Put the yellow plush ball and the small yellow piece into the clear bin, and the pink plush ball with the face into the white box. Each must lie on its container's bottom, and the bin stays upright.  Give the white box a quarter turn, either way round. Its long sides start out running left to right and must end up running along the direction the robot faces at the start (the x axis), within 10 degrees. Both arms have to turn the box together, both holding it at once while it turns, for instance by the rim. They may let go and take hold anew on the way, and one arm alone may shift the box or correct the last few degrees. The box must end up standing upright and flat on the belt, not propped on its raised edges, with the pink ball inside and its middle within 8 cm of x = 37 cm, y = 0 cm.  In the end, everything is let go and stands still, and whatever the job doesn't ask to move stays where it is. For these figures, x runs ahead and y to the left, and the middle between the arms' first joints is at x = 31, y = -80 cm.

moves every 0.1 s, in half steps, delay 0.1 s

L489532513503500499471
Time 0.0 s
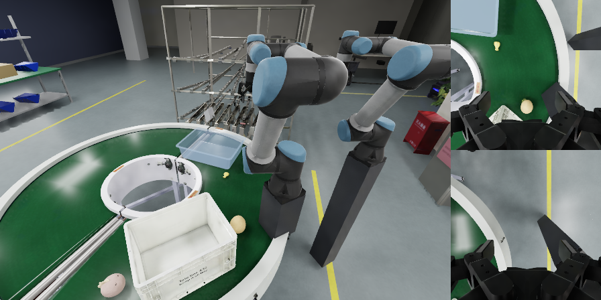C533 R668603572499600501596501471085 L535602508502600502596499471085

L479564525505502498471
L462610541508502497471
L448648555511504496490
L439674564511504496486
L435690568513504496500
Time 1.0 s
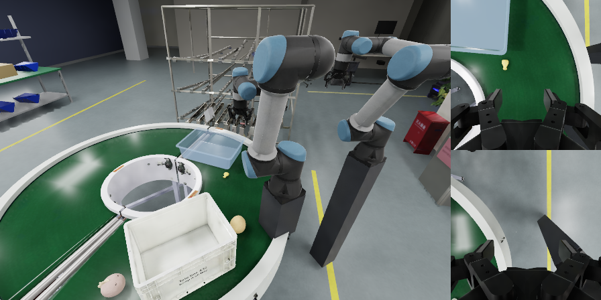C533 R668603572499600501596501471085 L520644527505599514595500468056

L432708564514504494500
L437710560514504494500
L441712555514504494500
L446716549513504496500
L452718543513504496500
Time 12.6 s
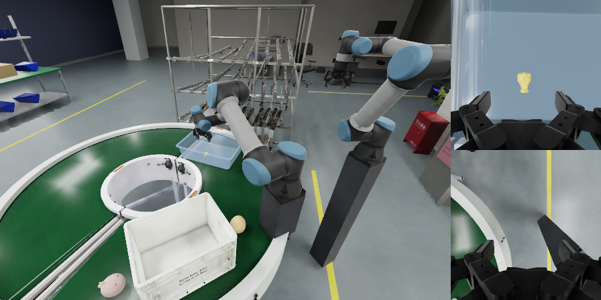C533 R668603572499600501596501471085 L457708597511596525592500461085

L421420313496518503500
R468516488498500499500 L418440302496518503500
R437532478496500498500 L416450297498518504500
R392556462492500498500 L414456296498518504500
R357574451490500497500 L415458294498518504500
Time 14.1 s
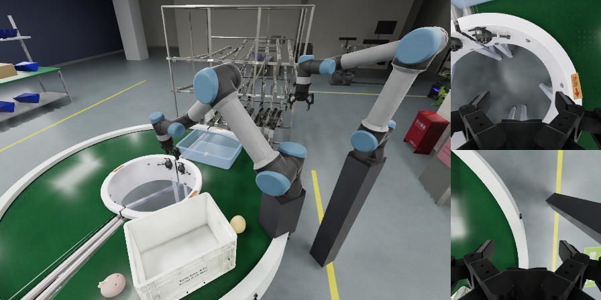C533 R608634552504599487596493472085 L418689508512598517577501437085

R301602428487500496500 L414460296496518503500
R302602426486500497500 L414460296496518504500
R303602424486500497500 L414460296496518504500
R304602422486500497500 L415460294497518505500
R306604419487500496500 L418462293497518505500
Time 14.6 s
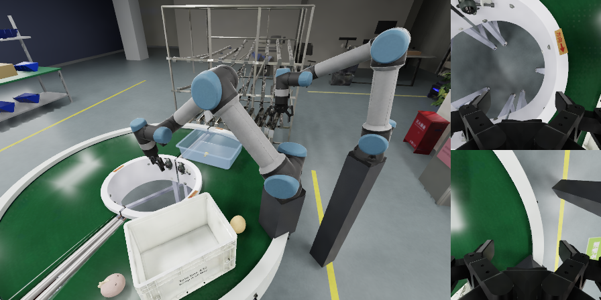C533 R579649541506598479596489473085 L405685477512598514571501430085

R307604417488500496500 L421464291498518504500
R308604411488498496500 L424470290496518503500
R309606407487498498500 L429474288496518503500
R315606401486498497500 L433478285496518503500
R317606397486500497500 L437482285496518503500
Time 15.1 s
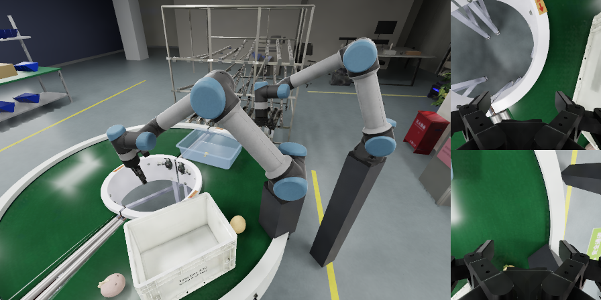C533 R551665528508596473595485474085 L392680446511599512564502423085

R323606389487500496500 L443486284496518503500
R326606382487500496500 L448488282496518503500
R336608371487500496500 L453492280496518503500
R343608361487500496500 L461496279496518503500
R356606350487500496500 L468500278496518503500
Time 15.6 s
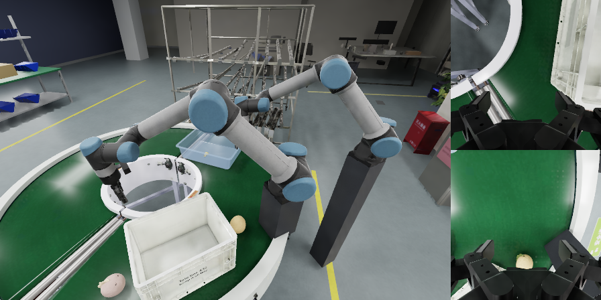C533 R525680511510594466595481475085 L384678413510599509557502418085

R365606341487500496500 L477506278496518503500
R377606331486500497500 L484514277495518502500
R386608325484500496500 L488522277495518502500
R417610318487498496500 L495548285495520502500
R443614310488498496500 L498570293496520504500
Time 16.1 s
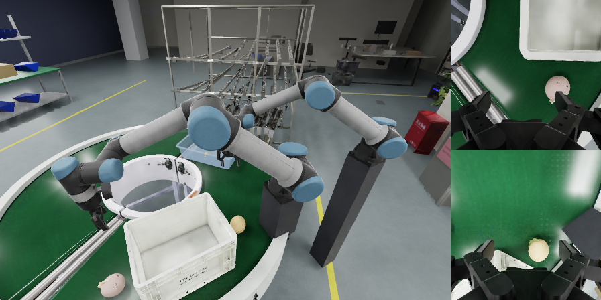C533 R505696487512591459595478477085 L380680380509599506548501413085

R487614308492498498500 L504610323496516503500
R522616308 L507644352497512501500
R551614309 L513674394497506501500
R570614311 L515696429
R577606324 L515694461
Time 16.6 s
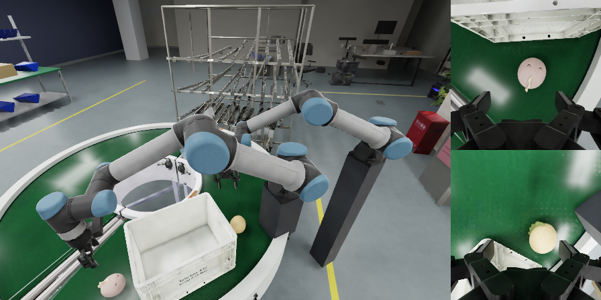C533 R506713459513589457595476478085 L381700357508600504542500409085

R578600335 L516688481
R560574380 L513640493
R540550419 L510592498
R525530454 L505552498
R513516478 L504526497
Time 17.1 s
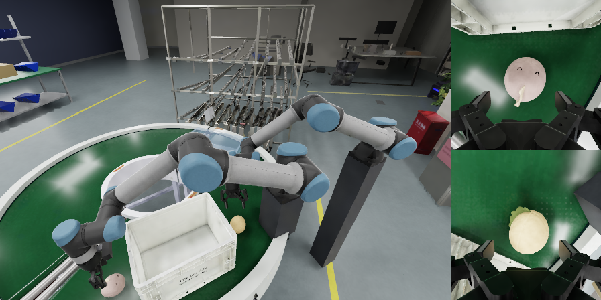C533 R515724440512589457595476478085 L382722355508600504542500409085

R506510487 L503512499
R504508493 L503506499
R503506495 L501502498
R502506496
R502506496
R502504496
R502504496
R502504496
R502504496
R502504496
R501504498
hold
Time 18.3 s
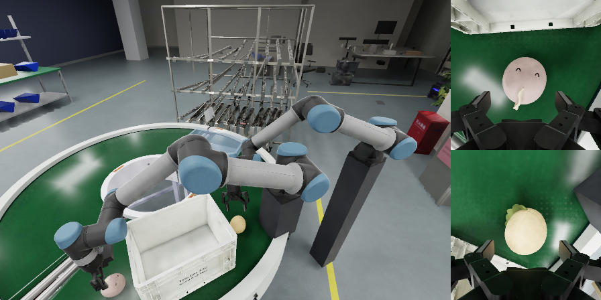C533 R515725438513589456595476478085 L382723355508600503542500409085

hold
hold
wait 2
R501514489503518495500 L503518499507518495500
R502530479504534491500 L503534499512534490500
R504558464505540489500 L507564499513542488500
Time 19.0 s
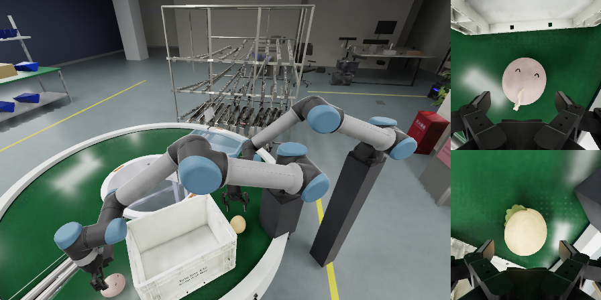C533 R515726438512589456594475475085 L383724355510599504539500408085

R508580453505540489500 L509590500513544488500
R509588451504530491500 L510600503509532491500
R510590453503520495500 L512602504507522495500
R507580459502510496500 L511592505504512497500
R506570465 L511580505503506499500
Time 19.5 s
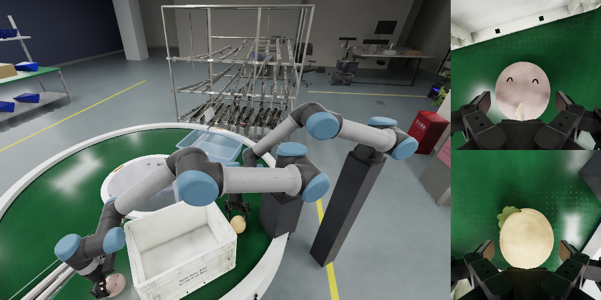C533 R517738431509590457587472459085 L384738355516598507522504403085

R504548475 L507556504
R501530485 L503536504
R500516491 L501520503
R500508496 L499508502
L497504501
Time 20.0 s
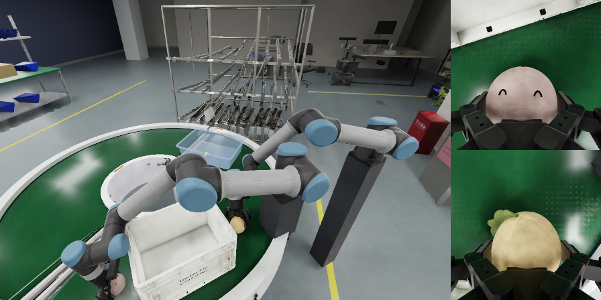C533 R517744428509590457586471459085 L386745356516598508521504402085

hold
hold
R497496501
R497496501
R499496502
R499496502
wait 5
R499496502
R497496501
R497496501
R497496501
hold
hold
hold
R497498501499500502460 L500498500500500500460
R497498501499500502460 L500498500500500500460
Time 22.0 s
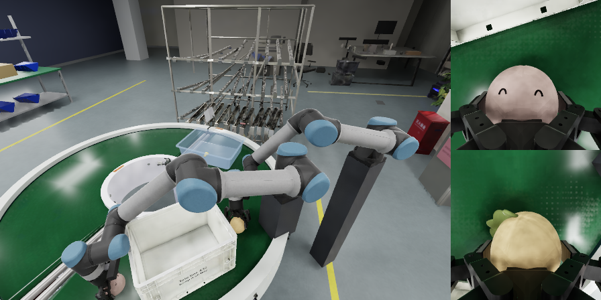C533 R517744428509590457586471459085 L385745356516598508521504402085

R499500502499500502460 L500498500500500500460
L500500500
R500500500500500500460 L500500500500500500460
R500502500500500500460 L500500500500500500460
R500464504500500500460 L496468498500500500460
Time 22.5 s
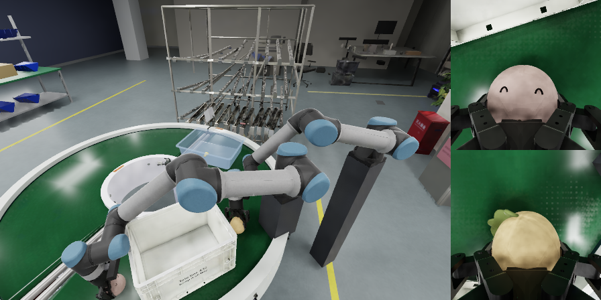C533 R517744428509590457587472459069 L385745356516598508521504402070

R497426510500500500460 L491438496
R484384537 L484392492
R470352564 L477354488
R449352602 L471326486
R433358634 L470308485500504500490
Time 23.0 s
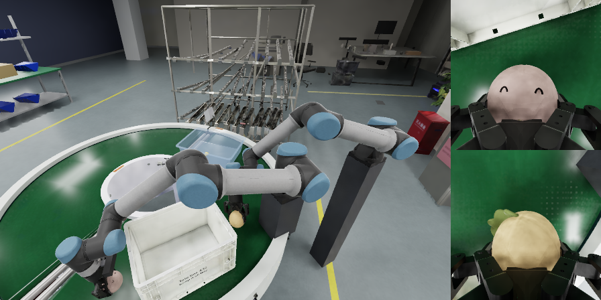C533 R515730433509590457587472459069 L384733355516598508521504402070

R430376662500504500490 L466298483499514502490
R431388682503508499490 L465292480500524504490
R446406701506520501490 L465288480501532507490
R461418713509530500490 L467286481501538507490
R477432721513540500490 L482286491500544509490
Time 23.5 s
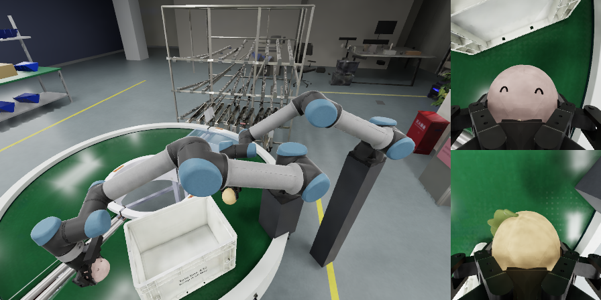C533 R505713459507590458584472454069 L379705353516598507510505401070

R490440725515544501490 L498288499500550509490
R497448729516548499490 L538310521502554510490
R502452729516548499490 L577334543502558510490
R503456732516550499490 L614378566502556510490
R503460732517550502490 L641414580502554510490
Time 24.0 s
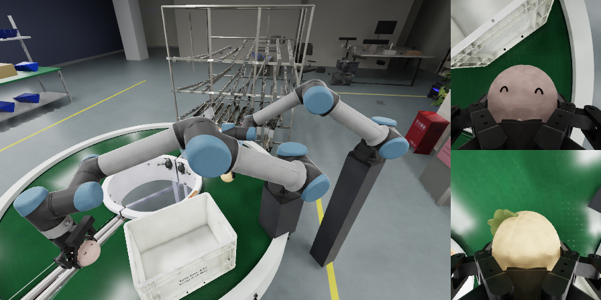C533 R504704493498594465571476434069 L383678355514599504483506402070

R502464733517550502490 L658446590500550509490
R502468733517550502490 L669466596500546509490
R501472735518550500490 L675480597500544509490
R501476735518550500490 L677486597501544507490
R498480736516550499490 L677496597501544507490
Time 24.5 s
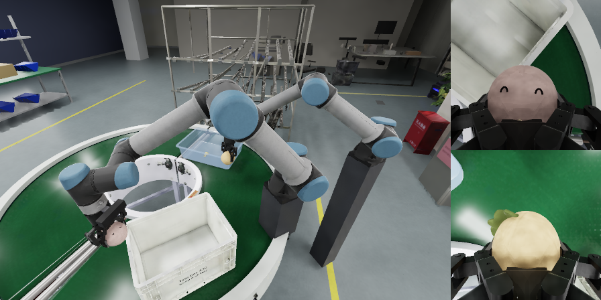C533 R504699528490596475551483416069 L407672369510599501459505409070

R497482738517550502490 L677504597501546507490
R496488737515550501490 L668532593500550509490
R496494737515550501490 L659558589500554509490
R496500735516550499490 L631598572502554510490
R498502736516550499490 L606628560502554510490
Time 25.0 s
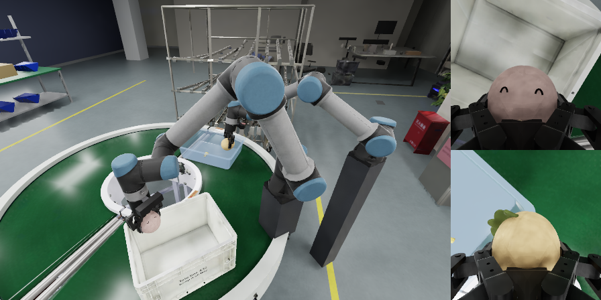C533 R503696563484598487528491404069 L432677382507600500437504422070

R499518734518552500490 L572654540502552510490
R500532733519554498490 L546674525501550507490
R500578706516546499490 L526686515501548507490
R500620679512536499490 L516694508501546507490
R501668623507524499490 L509698504502536505490
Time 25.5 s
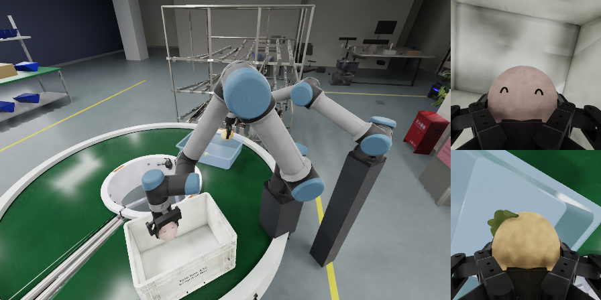C533 R503700597483598500503501400069 L440702387502600499419501441070

R501702579503514499490 L507698504501528503490
R498714544501506498490 L505686503501518503490
R494714521 L504674502500510500490
R492688512 L502646501
R488662505 L502622501
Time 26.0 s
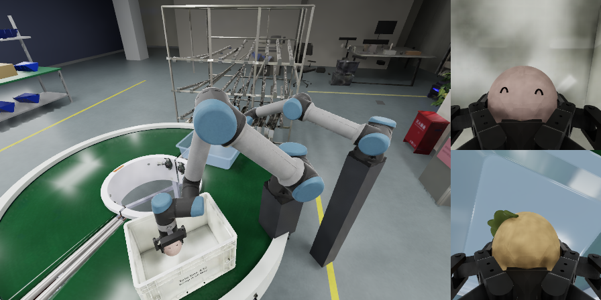C533 R502728607483599502497502400069 L441730387501600500413500451070

R493616501 L502582501
R496578498 L500552500
R499548497 L499528502
R500530496 L497512501
R503520495 L497506501
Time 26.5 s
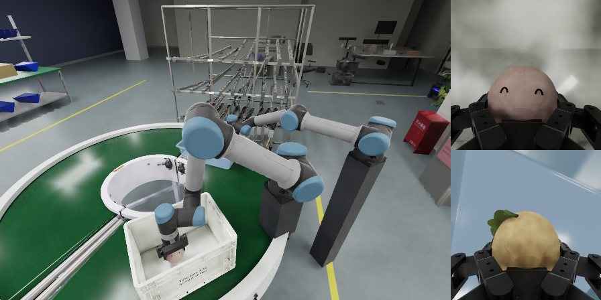C533 R501740608483599503497502400069 L442740387501600500413501452070

R503516495
R503514495
R503514495
R503514495
R503514495
R503514495
R503512495
R500510496
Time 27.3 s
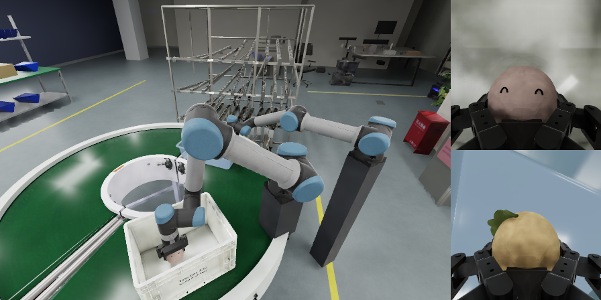C533 R501742607483599502497502400069 L441741387501600500412500452070

R499506497
hold
hold
hold
hold
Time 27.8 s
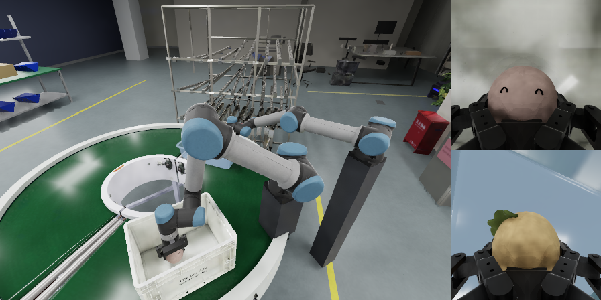C533 R501743607484599502497502400069 L441741387501600500412500452070

hold
R501498498500500500516 L500498500500500500515
R501498498500500500516 L500498500500500500515
R500498500500500500516 L500498500500500500515
R500498500501500503516 L500500500500500500515
R502480501501500503514 L500490500500500500511
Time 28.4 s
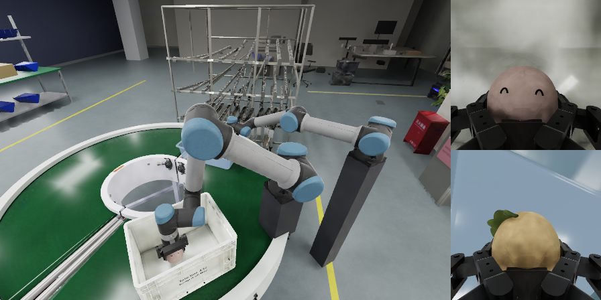C533 R501743607484599502497502400085 L441741387501600500412500452085

R504462500 L500482500
R508430502 L500474500
R511404501 L501466498
R510366503 L501458498
R509336504 L499452497
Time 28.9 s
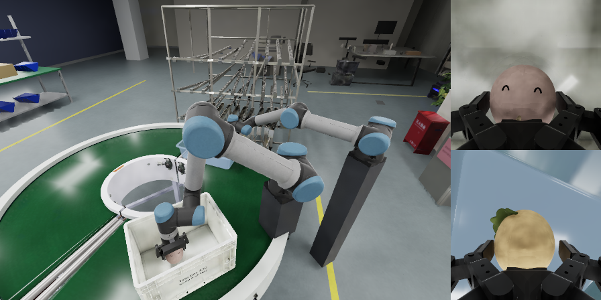C533 R502736606483599502497502400085 L441738387501600500412500452085

R505310498502498501500 L499442497
R502294492502494501500 L497434496
R495312444502490501500 L498424495
R487338397502484501500 L497414492
R480372352502482501500 L496404489
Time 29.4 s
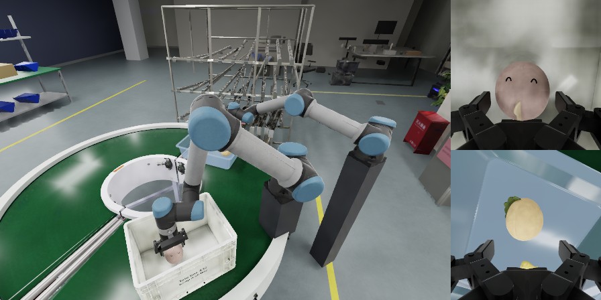C533 R502710603483599502500502400085 L441729387501600500412500452085

R475398322502482501500 L496396487
R472418305502482501500 L495390484
R472428296502482501500 L495388484
R470436291504482502500 L494386481
R471440289504482502500 L494386481
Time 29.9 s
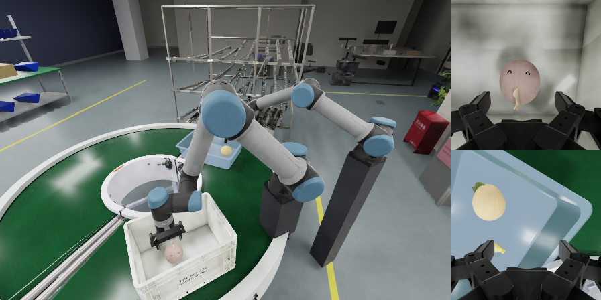C533 R498698575483599501510503400085 L439714386501600500412500452085

R470444288504482502500 L492386480
R470448288504482502500 L491386478
R470452286503482499500 L485386472
R470456286502482496500 L481388466
R471460284501482494500 L473396455
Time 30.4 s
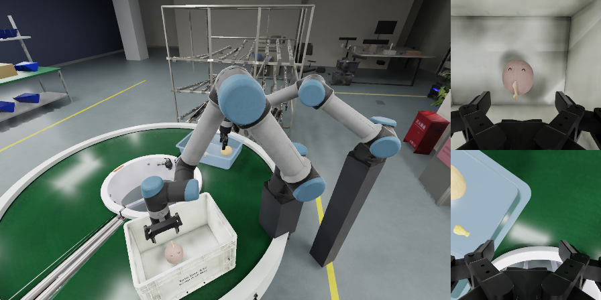C533 R494691542484599501519504402085 L438698383501600500412501452085

R471464284502482492500 L467402445
R470466284501482489500 L460416433
R470468284501482489500 L455428424
R470472284502482487500 L449444414
R472478283502482487500 L447458409
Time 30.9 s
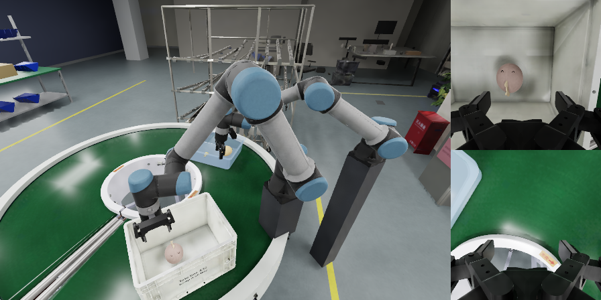C533 R489687510489599500528503404085 L432686374501600500412501452085

R472484283502482487500 L445474405
R472486283502482487500 L444488403
R472488283502482487500 L446498406
R472490283500482487500 L447504409
R474492297501482489500 L453506416
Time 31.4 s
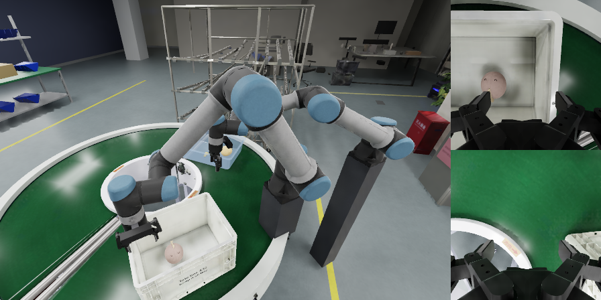C533 R484685477495600500538502407085 L424683360501600500412500452085

R479492310501484489500 L458506423
R486494363500488491500 L470506445
R492496409500492496500 L481504462
R498498450 L491502478
R499500475 L497502487
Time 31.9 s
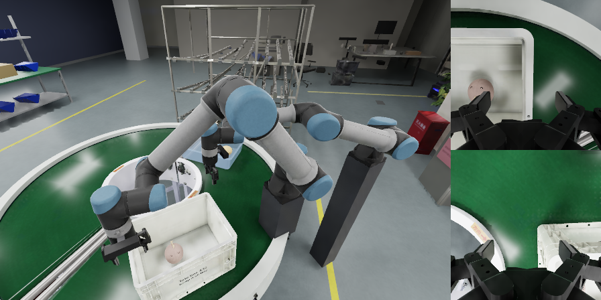C533 R482684455500600500544500410085 L418683352500600500412500452085

R501500489 L499502493
R500502496 L501502494
L502502496
L502502496
L502502496
L502502496
L502502496
L502502496
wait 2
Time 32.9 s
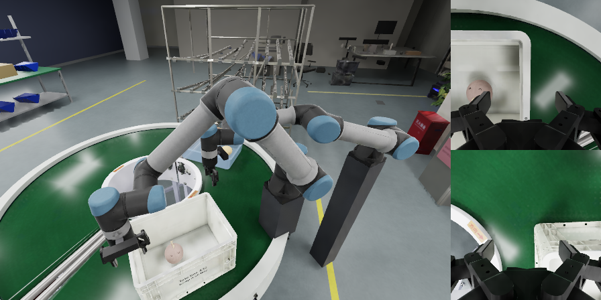C533 R482684453500600500544500410085 L418684351501600500412500452085

hold
hold
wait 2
R500500500500500500470 L499538497500500500460
R500500500500500500470 L499576493500500500460
R500500500500500500470 L499600493499500502460
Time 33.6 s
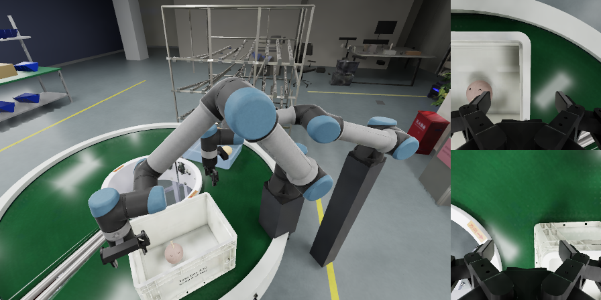C533 R482684453500600500544500410085 L418686350501600500412500452084

L501612494
R500500500500500500484 L502586496500500500475
L503560499500500500490
L504536500
L503518499
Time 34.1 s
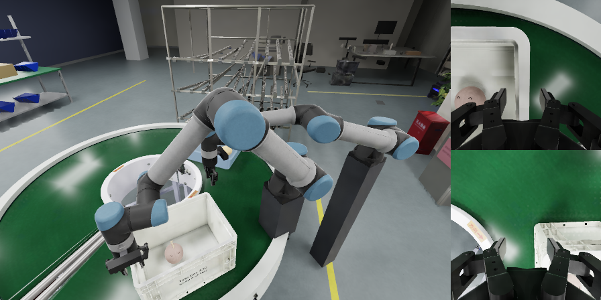C533 R482684453500600500544500410055 L418698350500600499412500452045

L502510501
L502506501
L502504501
hold
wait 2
L502500501500500500460
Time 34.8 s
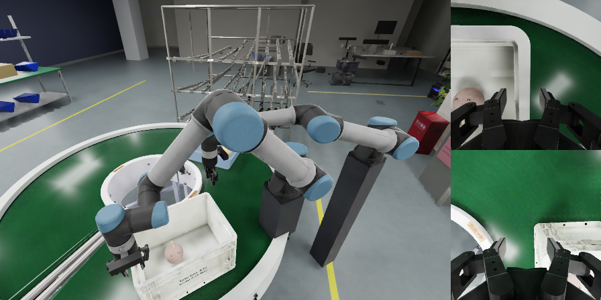C533 R482684453500600500544500410055 L418699349500600499412500452045

L502500501500500500460
L502500501500500500460
L502500501
L502500501500500500470
L502498501500500500482
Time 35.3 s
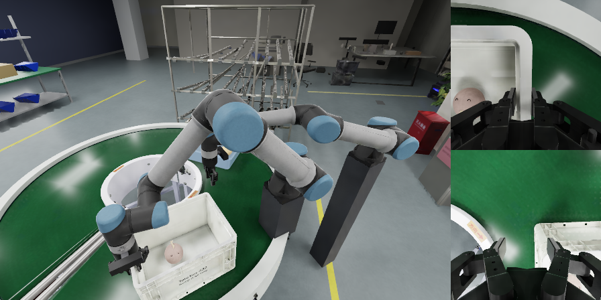C533 R482684453500600500544500410055 L418700350500600499412500452019

L504484502503500495481
L504470502506500487481
L523470521506500487490
L542474537504502491490
L561476557
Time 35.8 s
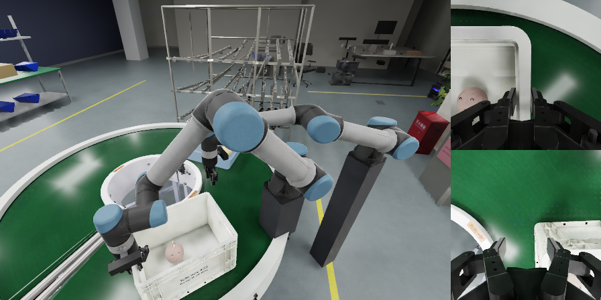C533 R482684453500600500544500410055 L420698351505600501413505452020

L578482572
L588484584502504501490
L594486589
L598488591
L597488593
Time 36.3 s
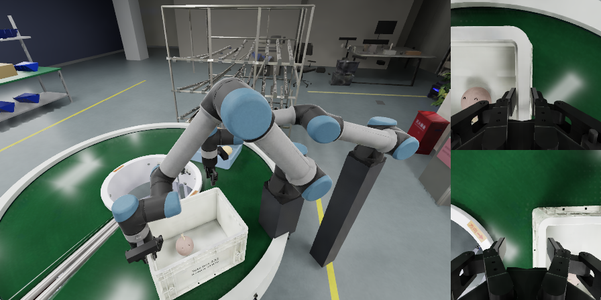C533 R482684453500600500544500410055 L433697362506600502412506453020

L598488594502504501490
L598490594
L599490592
L599490592499504502490
L591490586
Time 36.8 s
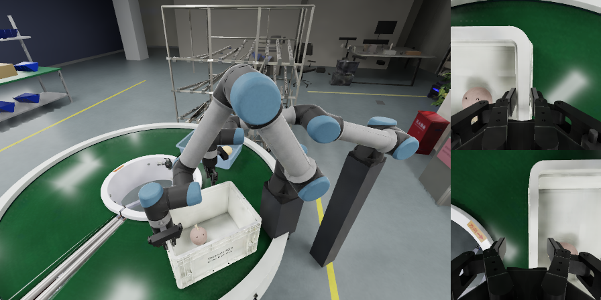C533 R482684453500600500544500410055 L449697375506600502411506454020

L583490580499504502490
L560492559
L538492539
L520492523
L509492513
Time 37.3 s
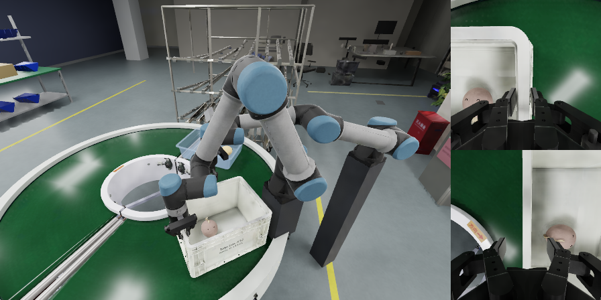C533 R482684453500600500544500410055 L459697384506600502410506456020

L503492508
L499494506
L496494503
L496496503
L496496503
L496496503
R500536500500500500490 L496496503
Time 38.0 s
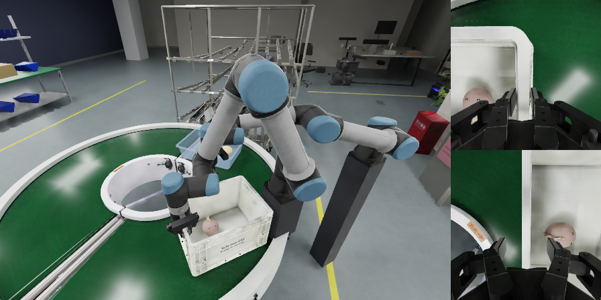C533 R482684453500600500544500410055 L460696385505600501410506456020

R500572500500500500490 L495496502
R500594500501500498490 L495496502
R502606501 L495496502
R502584501 L495496502
R502558501 L495496502
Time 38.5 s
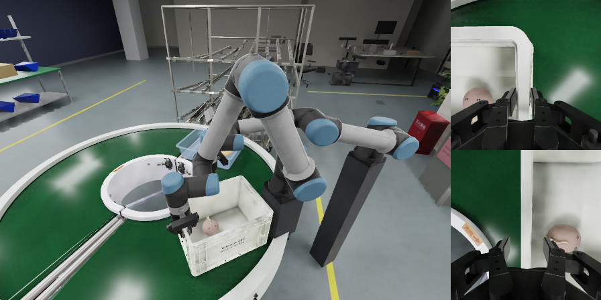C533 R482695453500600500544500410045 L460696385505600502410506456020

R500534500 L496496500
R500516500 L496496500
R500508500 L496496500
L496496500
L496496500
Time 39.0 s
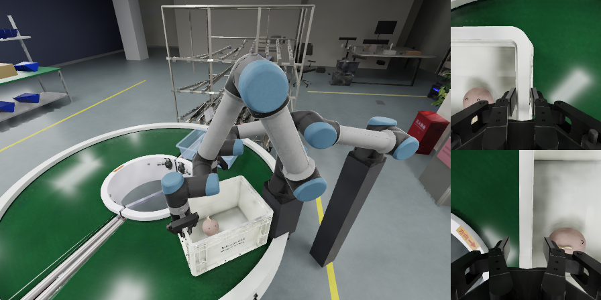C533 R482699453500600500544500410045 L460696385506600502410506456020

L496496500
R500500500500500500460 L494498499
R500500500500500500460 L492498498
R500500500500500500460 L492498498
R500502500 L495498497
R500502500500500500468 L496500498
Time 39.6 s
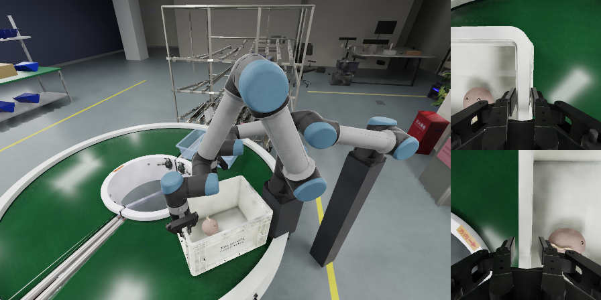C533 R481699453500600500544500410017 L459696385505600502410506456020

R500502500500500500483
R501486498500500500484 L496494498497500505490
R501472498500500500484 L496488498495500511490
R501470498500504500484 L491482500495502511490
R501468498500506500490 L486478502495506511490
